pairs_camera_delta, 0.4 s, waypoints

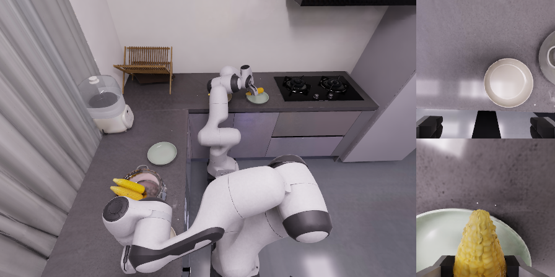R 374 -406 1801, 32 52 79, -46 -65 61, 39. L -246 378 734, -2 69 72, -5 -72 69, 78. Camera 1119, 0 -68 -74

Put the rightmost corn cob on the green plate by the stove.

R: position x=+0 y=+11 z=+13 rotation rx=+0.4 ry=+0.1 rz=+0.1 grip=-39
